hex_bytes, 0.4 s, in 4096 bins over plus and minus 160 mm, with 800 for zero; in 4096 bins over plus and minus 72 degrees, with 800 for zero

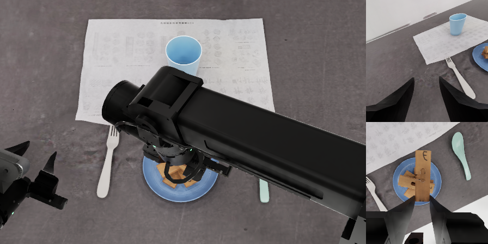R 5 609 233, 12 98 14, 89 -5 -46, 27. L -243 598 241, 19 51 84, 91 22 -34, 47. Camera 712, 1 89 45, 100 -1 0

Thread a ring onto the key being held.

9B6AB974E84175E46CFFF997ADC8CF6436B2B1F794
